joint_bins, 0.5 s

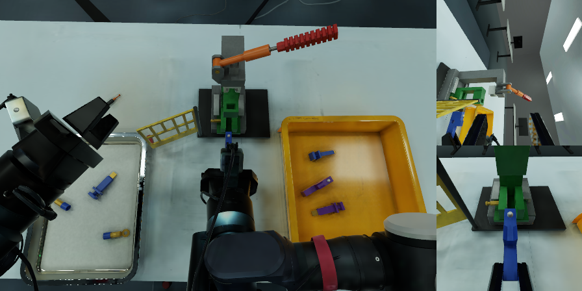R joints -40 -19 86 -96 40 89 12, 258 -12 65, 83 0 -56, 0 -100 0, 14. L joints 21 42 1 -129 -38 -20 -63, 287 190 270, 78 -61 -10, 2 -13 99, 47. Camera 139 14 612, 29 0 -96, 1 -100 1

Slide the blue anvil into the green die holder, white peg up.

125 125 123 126 121 124 125 0 128 128 128 128 128 128 128 255
